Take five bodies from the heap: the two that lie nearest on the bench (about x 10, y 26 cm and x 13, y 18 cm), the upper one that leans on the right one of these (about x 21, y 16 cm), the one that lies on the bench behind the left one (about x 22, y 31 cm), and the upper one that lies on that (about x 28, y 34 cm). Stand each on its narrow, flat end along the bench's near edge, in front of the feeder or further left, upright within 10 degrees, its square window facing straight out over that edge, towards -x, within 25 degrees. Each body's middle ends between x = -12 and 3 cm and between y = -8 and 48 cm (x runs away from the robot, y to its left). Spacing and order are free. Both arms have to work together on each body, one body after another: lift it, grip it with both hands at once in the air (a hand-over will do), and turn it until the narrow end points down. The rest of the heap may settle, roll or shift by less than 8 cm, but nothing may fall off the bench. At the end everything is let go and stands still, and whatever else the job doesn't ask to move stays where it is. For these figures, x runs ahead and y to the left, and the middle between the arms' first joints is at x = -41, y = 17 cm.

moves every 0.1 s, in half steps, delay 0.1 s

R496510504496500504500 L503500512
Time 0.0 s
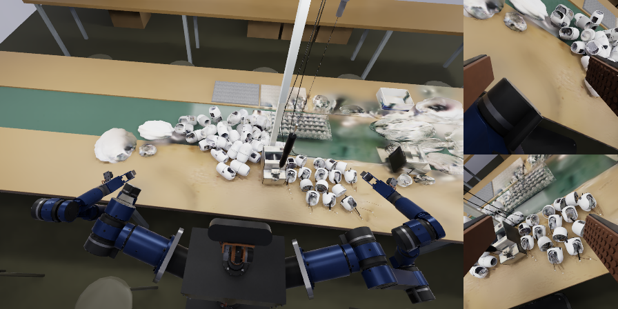C557 R644715364504562578581544461075 L396734376512568573589460523076

R495522509493500509500 L507498525
R495526511493500509500 L506506522
R495526511493500509500 L506504523
R495528509491500511500 L506504523
R495526507491500509500 L506506520
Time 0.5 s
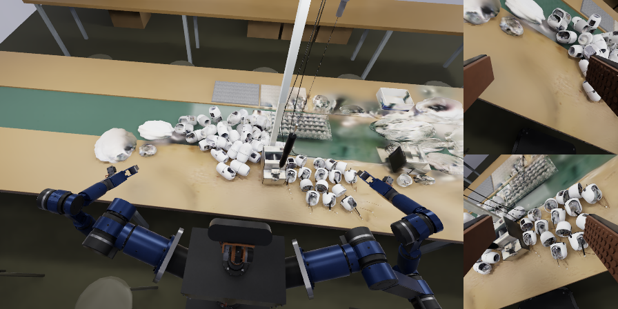C557 R642720367499566575579547460075 L398733382512567573589460522076

R495524507491500509500 L506506520
R493524509491498511500 L510504523
R491526507491498511500 L510508521
R491526507491500511500 L510508521
R491526507491500511500 L510506523
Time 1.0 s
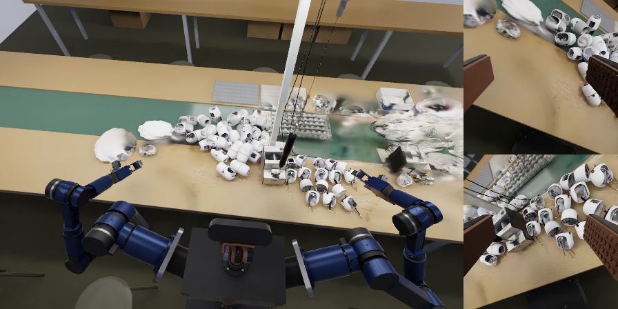C557 R639725370491571570575551458075 L401734389512567573589460522076

R492524505491500511500 L510506519
R490522505489500509500 L512508519498498500500
R486522505489500509500 L516508521500496498500
R486522503491500511500 L516510519500498498500
R486520503491500511500 L516508521498498498500
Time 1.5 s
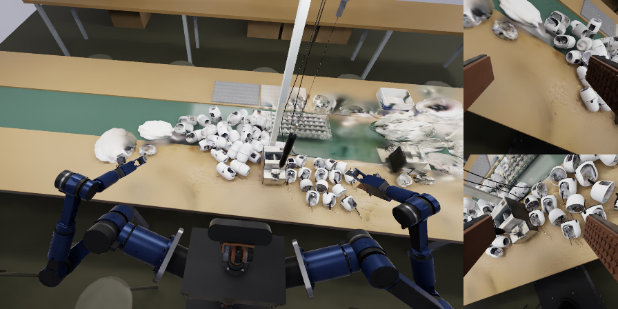C557 R635731372483574565570555455075 L404736395511567573588459524076

R484520506491500511500 L516508521498496498500
R486520503491500509500 L516508519500498498500
R486520501491500509500 L516508519499492494500
R484520504491500511500 L516508521499486490500
R484520504491500511500 L518508520499486492500
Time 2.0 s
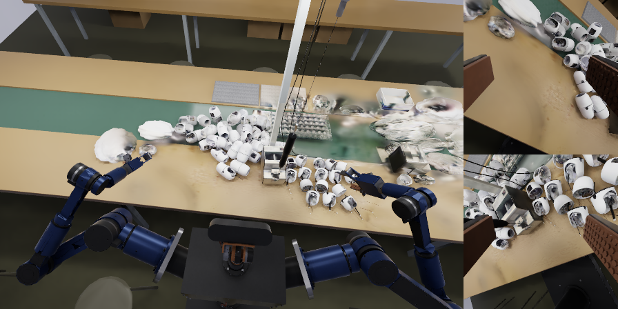C557 R630735373475577559565559452075 L408738400509567573584455531076

R484518504491500511500 L518510518497486492500
R484518504491500511500 L520508518499488490500
R482518502491500509500 L520508518499486490500
R482518502491500509500 L520510518499486490500
R482516502493500509500 L522510520499488492500
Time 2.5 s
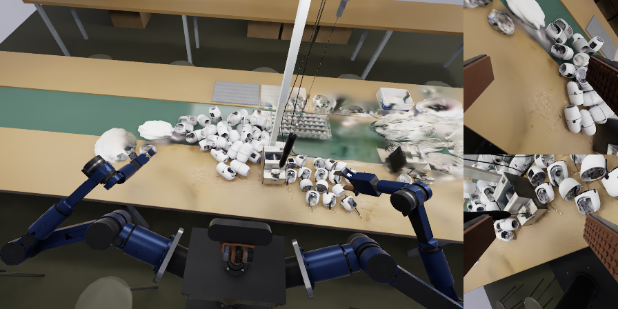C557 R624739374466578553560561448075 L412741405504567574573448544076

R484518502493500507500 L520510518499486490500
R482518504493500507500 L522510518501486490500
R484516502495500507500 L520510518499488492500
R484516502 L522510518499488490500
R482516502 L524510518501486490500
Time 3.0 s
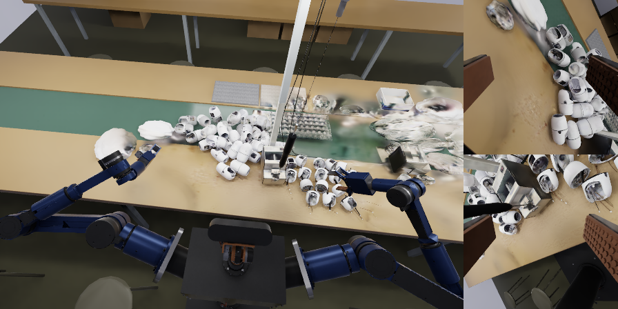C557 R618743375461578549556563446075 L416744410499567574560441554076

R480516502 L522510518501488490500
R482514502 L524510516499490490500
R482514502 L522510516499488490500
R482514502 L522510518501486490500
R482516502 L522512518501486490500
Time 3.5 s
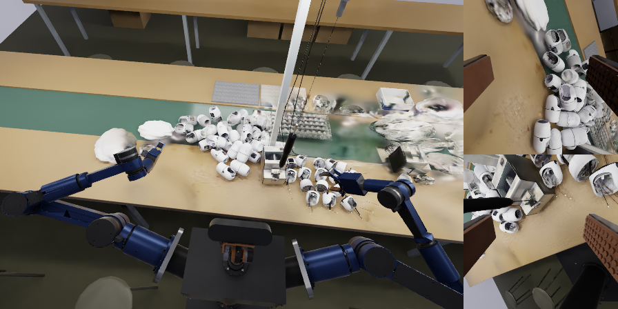C557 R612746376460578549556563446075 L421746415496567574545435561076

R482514504 L524512516501490490500
R482514502 L521512514501490490500
R480514502 L522512516499488488500
R480514502 L524512518499488488500
R482514502 L522512516501488490500
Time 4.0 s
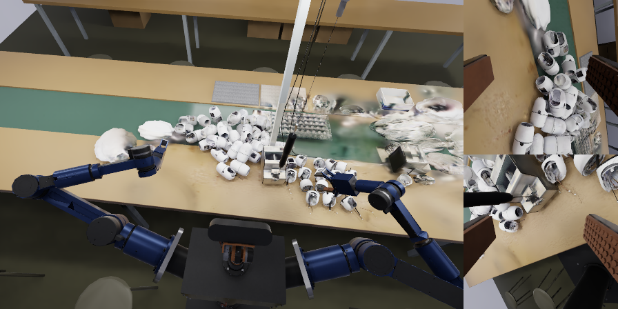C557 R606749377460578549556563446075 L426749420493567574530431566076

R482514502 L521512514501488490500
R480514502 L522512516501488488500
R480514500 L524512516501488488500
R482514500 L522512516499488490500
R482514502 L522512516499490488500
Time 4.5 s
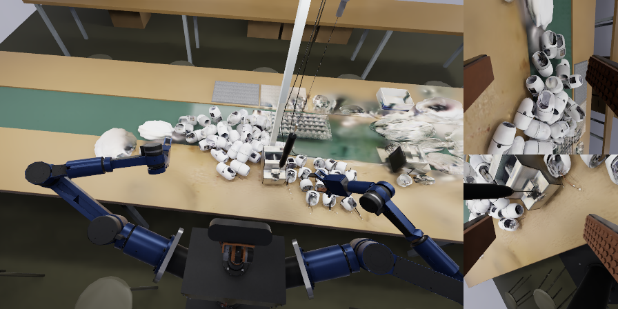C557 R600752378460578549556563446075 L431752424491567574513427568076

R480514502 L522512516501490488500
R480514502 L522512516501488488500
R480512502 L521512514501488488500
R480512500 L521512514501488488500
R480514500 L524514516501490488500
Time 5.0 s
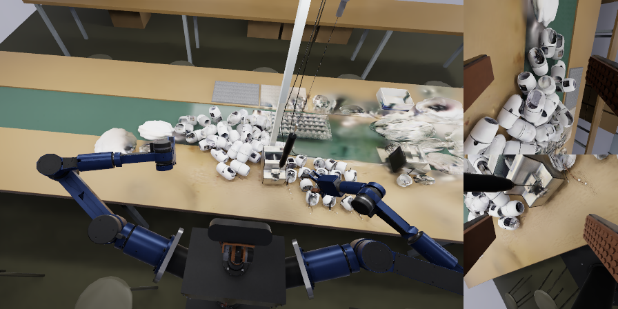C557 R594755378460578549556563445075 L435755428490567573496426567076

R480514502 L524512516501490488500
R480514502 L521512514499488488500
R480514500 L522512516499490488500
R480514500 L522512516501490488500
R480512502 L521514514501488488500
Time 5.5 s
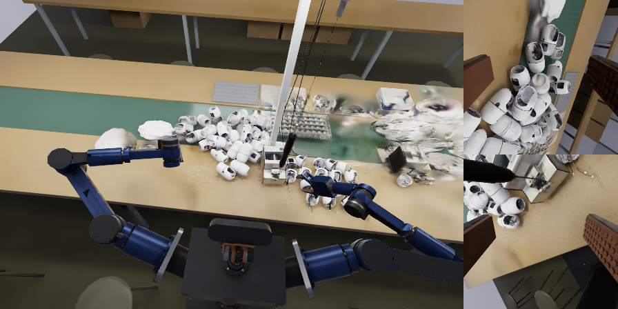C557 R588758379460578549556563445075 L440758433489568573480427565076

R480512500 L521514514499488488500
R480512500 L521512514499490488500
R480514502 L524512516501490486500
R478514502 L524514516501488486500
R478512500 L521512514499488488500
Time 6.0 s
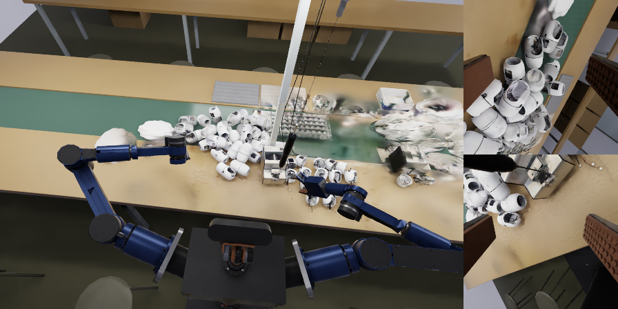C557 R582760380460578549556563445075 L445762437489569572464430562076

R480512500 L521512514499490488500
R480514500 L521512514499490486500
R478514500 L521514514499488486500
R480512500 L521514514499488486500
R480512500 L523512514499490486500
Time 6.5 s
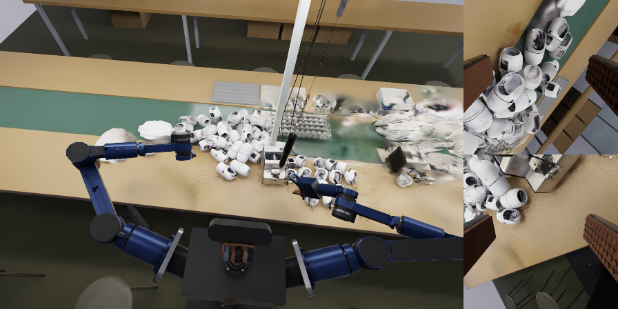C557 R575763380460578549556562445075 L450765441490570570448436557076

R478512502 L521512514499490486500
R478512502 L521514514499488486500
R478512500 L521514514499488486500
R478512500 L523512514499490486500
R478514500 L521512514499488486500
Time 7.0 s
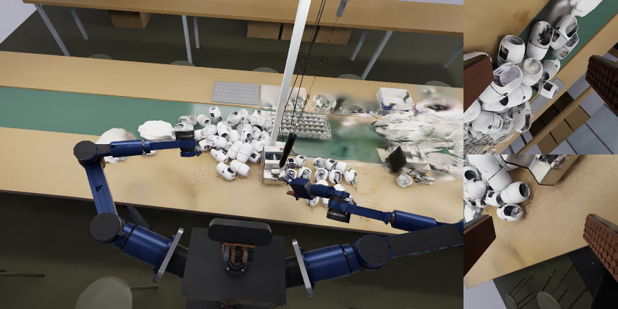C557 R568765380460578549556563446075 L455768445491572569434444551076

R478514502 L521514514499488486500
R480512500 L523512514497490486500
R480512500 L521512514497488486500
R478512502 L522512516499488486500
R476512502 L523514514497488486500
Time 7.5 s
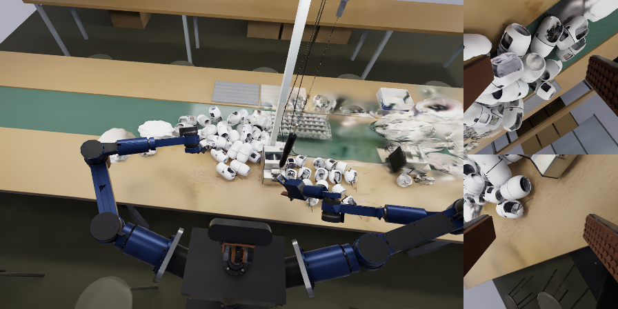C557 R562768380460578549556563446075 L460772449493574567422454543076

R478512500 L521512514497488486500
R480512500 L521512514498488484500
R478512500 L521514514496488484500
R478512500 L521512514497488486500
R478512500 L523512514497486486500
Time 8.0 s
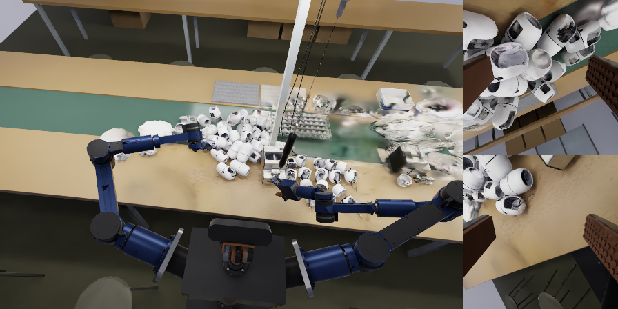C557 R556770381460578549556563446075 L465775453495577564412467534076

R478512502 L523512514494486484500
R478512502 L521512514496488484500
R478512500 L521512514497488486500
R478512500 L523512514495486486500
R480512500 L523512514496486484500
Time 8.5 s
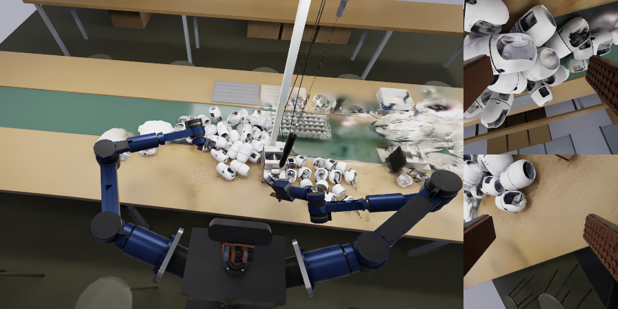C557 R549773381460578549556563446075 L470779457498580561405480522076

R480512500 L523512514494486482500
R482510502 L521512514494484484500
R486508501 L517510512497486486500
R486508501 L517508508494486484500
R486508501 L517508510492484485500
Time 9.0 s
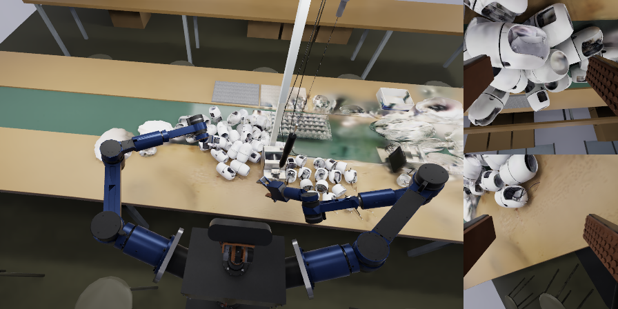C557 R544775381460578548556562446075 L475782461501582557401495509076

R490508501 L515506509495486486500
R492508501 L515506507494484484500
R490508501 L515506509494484484500
R492506503 L513504507495486486500
R494506501 L511504505493484487500
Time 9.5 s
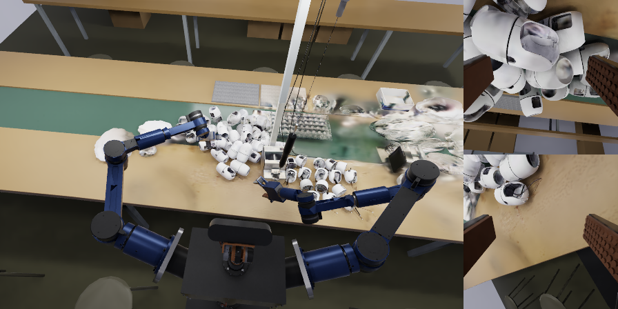C557 R541776381460578548556562446075 L478784463504585552401509493076

R494506501 L511504507492482485500
R494506503 L511502505495486486500
R496506502 L511502505492484485500
R496506500 L511502505492482483500
R498506500 L509502505495484486500
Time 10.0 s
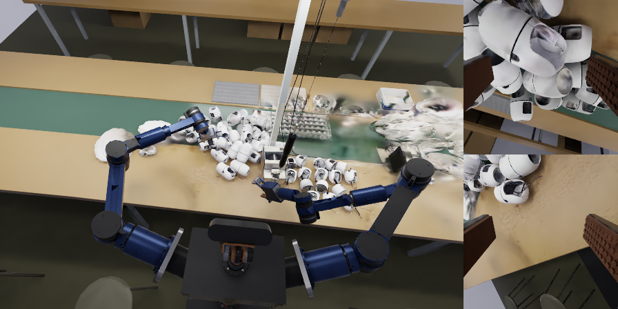C557 R539777382460578548556562446075 L480785464508588547405521476076

R498504502 L508502503493482487500
R498504502 L508502503490480485500
R498504502 L506500503493484487500
R498504502 L508500503493484487500
R498504502 L508500503491482487500
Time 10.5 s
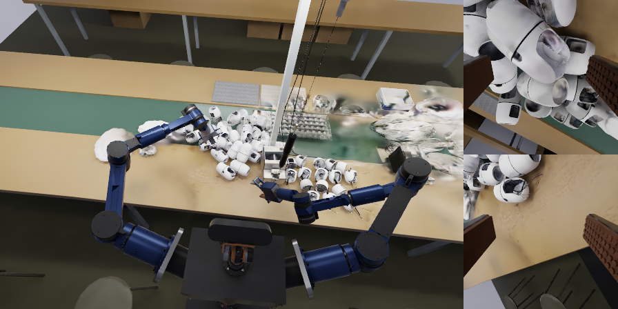C557 R538777382460578548556562446075 L481786465511590542414530459076

R498504502 L508500503493482487500
R498504500 L508500503493482487500
R498504500 L506500503491482487500
R500504502 L506500503491482489500
R500504502 L506500503495486490500
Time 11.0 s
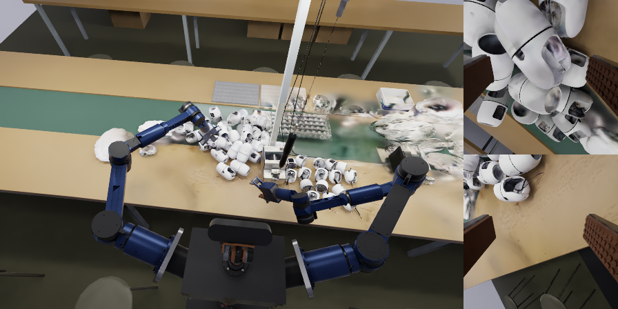C557 R537778382460578548556562446075 L482787465515592537427535442076

R498504502 L509500505497492492500
R498504502 L506500503495492494500
R498504502 L506500503495490494500
R498504502 L508500503495492494500
R500504502 L506500501
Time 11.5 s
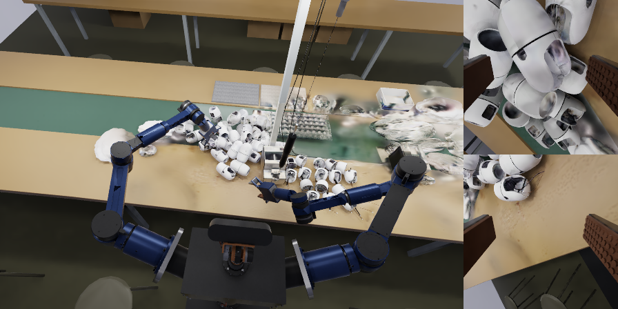C557 R536778382460578548556562446075 L483787466516592534435536433076

R502504500 L504498502
R504504502 L504498502
R504502502 L504498502
L504496502
L504498502
hold
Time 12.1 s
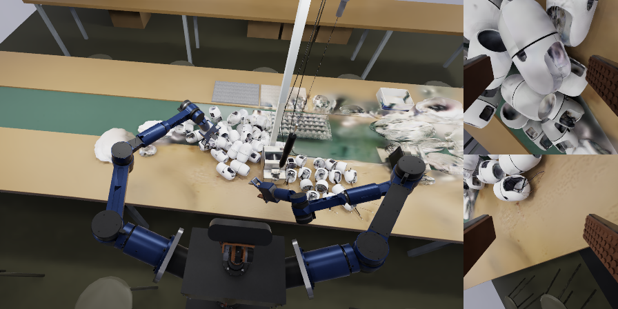C557 R535778382460578548556562446075 L483788466517593534436536432076

hold
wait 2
L502508504497484494500
L505514508495470488500
L505516508495468488500
L503518508495466488500
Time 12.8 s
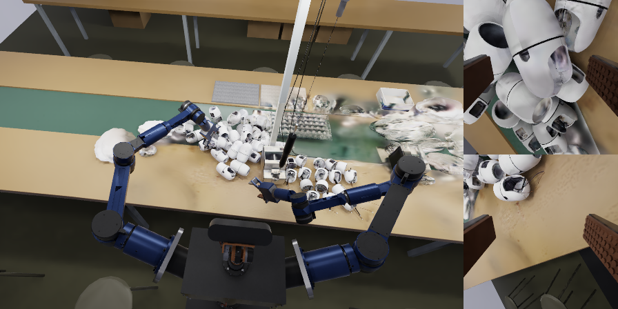C557 R535778382460578548556562446075 L484789467517592534449538423076

L505518506495466488500
L505518506493466489500
L505520508495480492500
L505524510500492496500
L505526510500494498500
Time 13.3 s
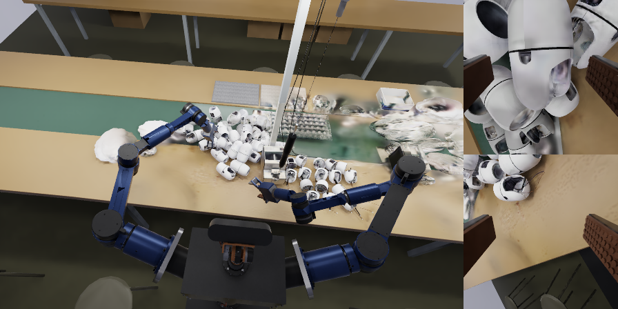C557 R535778382460578548556562446075 L485794469517592535476538411076

L505526508498496498500
L505526508498496498500
L505526510500494498500
L505526508500494498500
L502516504498498500493
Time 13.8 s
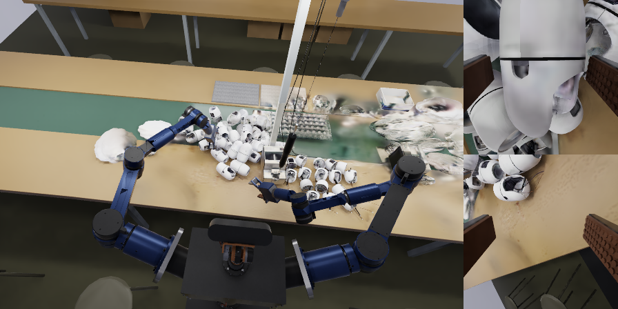C557 R535778382460578548556562446075 L487801472517592535481538409076

L502504500500500500493
L502500500500500500487
L500500500500500500487
L498498502500500500487
L498500500500500500493
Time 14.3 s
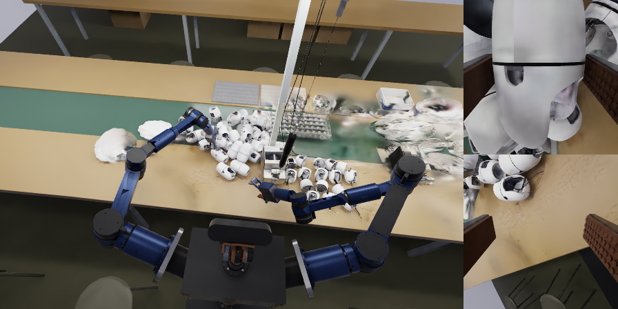C557 R535778382460578548556562446075 L487802472517592534482537409070

L500500500500500500493
L500488498500500500493
L500476496
L495474494
L496472496
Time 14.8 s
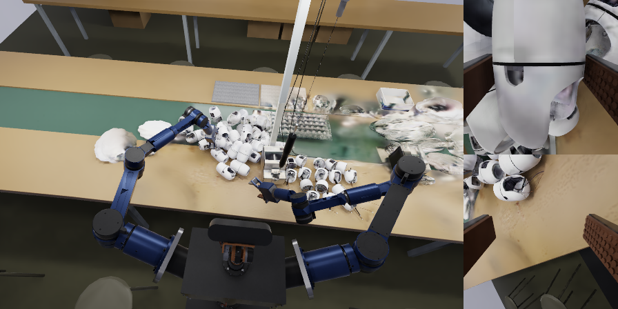C557 R535778382460578548556562446075 L487800471517593534482537409070

L498472496
L498472496
L498472496
L498478498
L498484498
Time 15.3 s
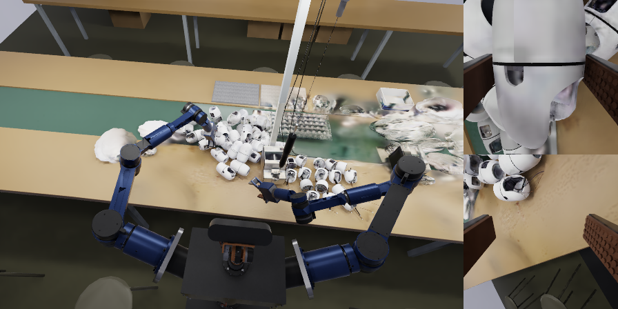C557 R535778382460578548556562446075 L486793470517592534482537409070

L498488498
L498492500
hold
hold
hold
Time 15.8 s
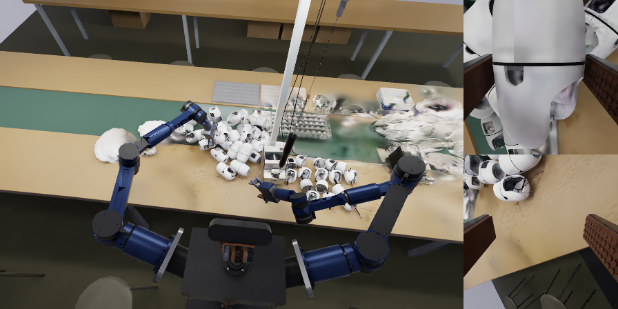C557 R535778382460578548556562446075 L485791470517592534482537409070

hold
R493500507 L505500487500508502490
R485500514 L508500477500516502490
R485500514 L508498475502518502490
R485498514500500502500 L506498477502526504490
R483498514 L506500477503536506490
R485500514502498502500 L508500477505536506490
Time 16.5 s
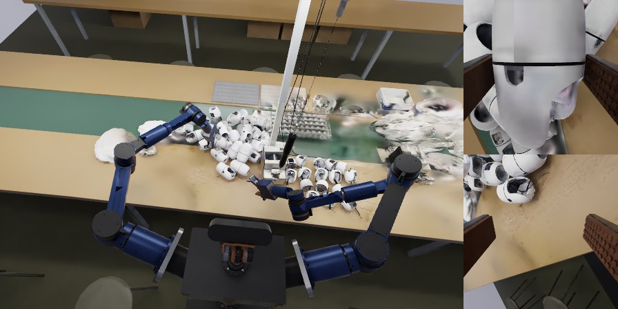C557 R533778386460578549555563445075 L488791464520593532463537415070

R485498514 L508500477505536506490
R485500514 L506498477505536506490
R483498514502500502500 L506498477506536503490
R483498514 L508500477506536503490
R485500514 L506500477506534503490
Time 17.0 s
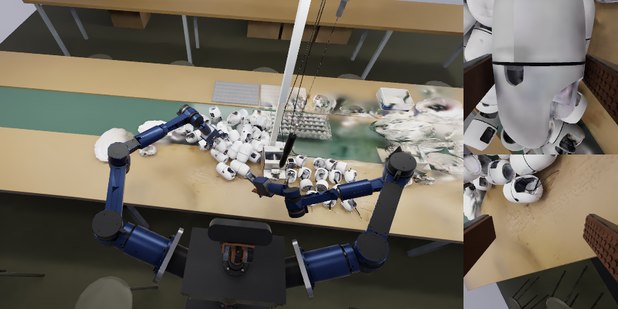C557 R529778390459576550554564446075 L490790458527592528433539437070

R485498514502498502500 L508498475506536503490
R485498514 L506498475506536503490
R485500514 L506500477508534503490
R483498514502500502500 L506500477508536503490
R483498514 L508498477508536501490
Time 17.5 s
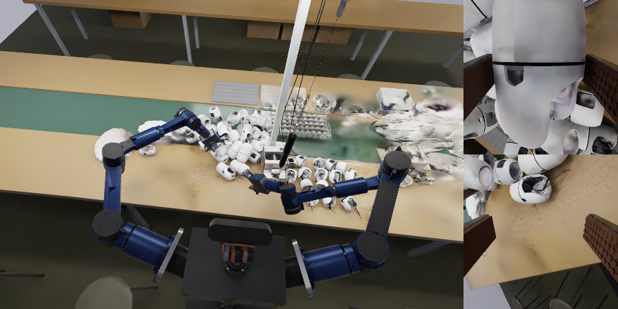C557 R525778394458575551554566447075 L492790451533591524414540467069

R485500514502500502500 L508498477510534501490
R485500514 L506500475510534503490
R485500514 L508500475510536501490
R483498514502498502500 L508500477510536501490
R483498514 L506500475512534501490
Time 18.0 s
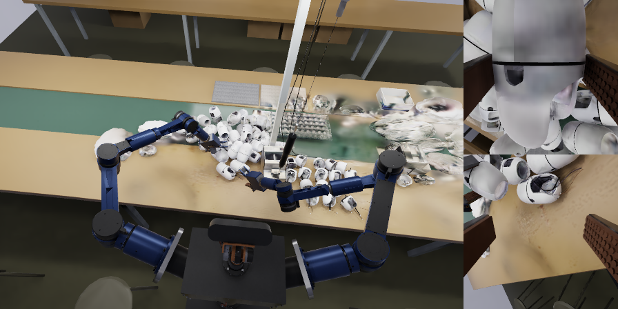C557 R520777397456574552553567448075 L495789445540590520408540503069

R487500511 L508498475512534501490
R487498511502500502500 L508500475512534501490
R489498511 L508500475512534499490
R489500509 L506500475512534499490
R489500509502498502500 L508498477514534499490
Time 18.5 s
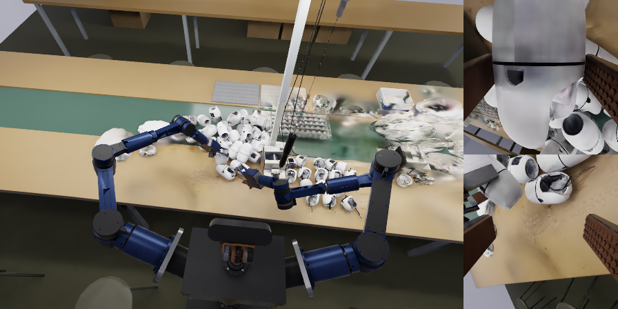C557 R517777401455572553552569450075 L497789438546587516416537539069

R491500509 L508498475516534500490
R493500509500500502500 L508500475516532500490
R491500507 L508500477514532499490
R493500507502500502500 L506500477516532498490
R493498507 L506500479516532498490
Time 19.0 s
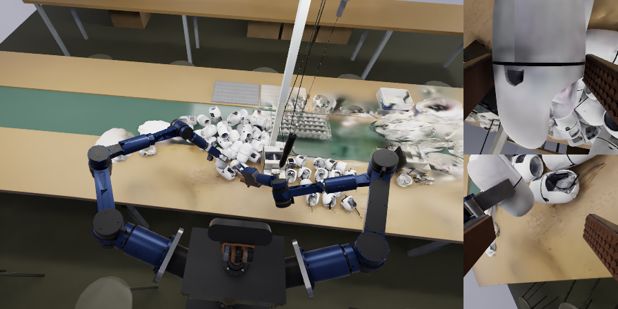C557 R514777403454571553551570450075 L500789431551585513434529570069

R494500505 L504498480516532498490
R494500505502500502500 L504498483518532496490
R495500507 L505500485518532496490
R494502505500498502500 L503502486518532498490
R494500505 L505500485518532498490
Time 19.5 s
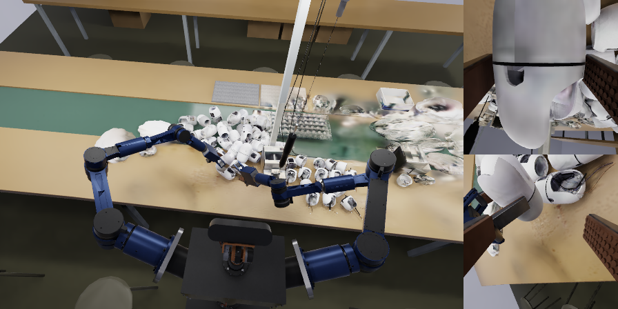C557 R513776404452569554550572451075 L501788426557581510462516591069

R496500504502500502500 L505500487518530498490
R496500502 L503500490520528496490
R496500502 L501500490520530496490
R496500504502500502500 L501500490520530498490
R496500502 L503500492520528496490
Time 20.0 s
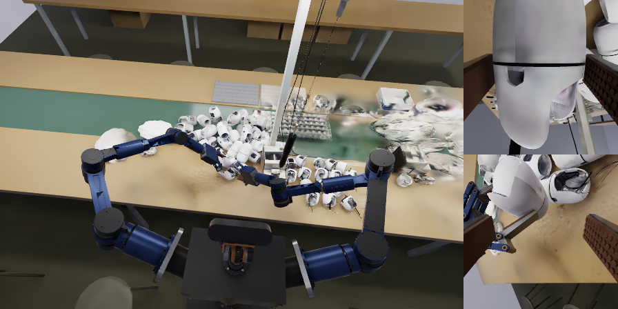C557 R512776406451568555549573453075 L502788423562578507492498600069

R496500502 L501500492522528496490
R496500502502500502500 L501500494522528496490
R498500502 L501500494522528496490
R498502502500498502500 L501500494522526496490
R496500502 L501500494522526498490
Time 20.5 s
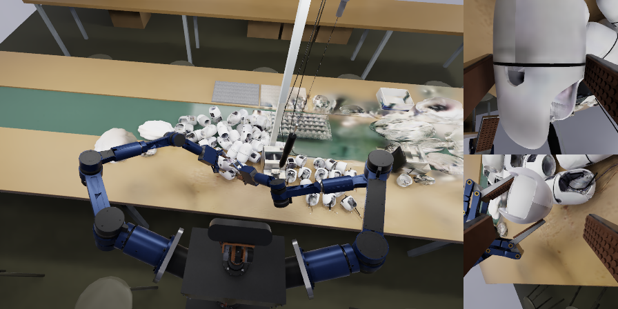C557 R511776406450566556548575454075 L503788421567574505519476595069

R498500502502500502500 L500500496522526498490
R498500502 L502500496522526496490
R498500502 L502500496524526496490
R496500502502500502500 L502500496524526496490
R496500502 L500500496522524496490
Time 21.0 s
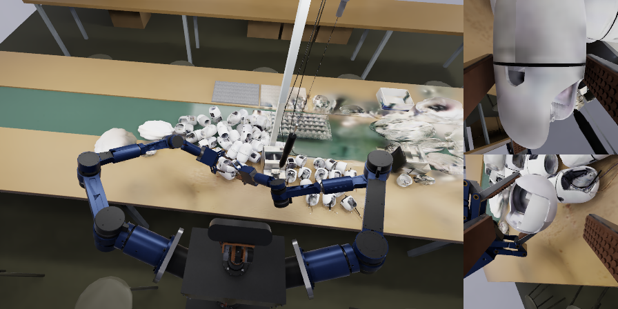C557 R510776407449565556547576455075 L504788420570571504540456581069

L500500496524524496490
R498500502502500502500 L502500496524524496490
R496500502 L502502496520520496490
R498502502 L502502496518516498490
R498500502 L502500496516514498490
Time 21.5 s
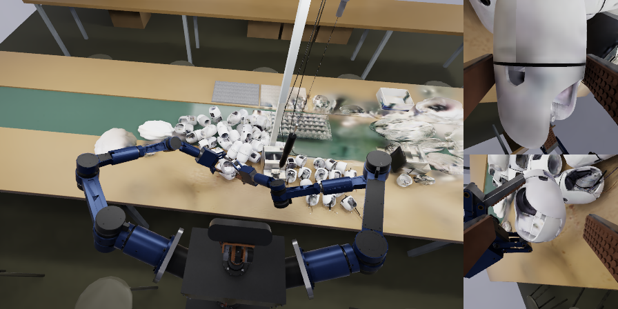C557 R509776408448563557546577456075 L504788419574567503555437556069

R498500502500500502500 L500498496512510497490
L500500498506504499490
hold
hold
hold
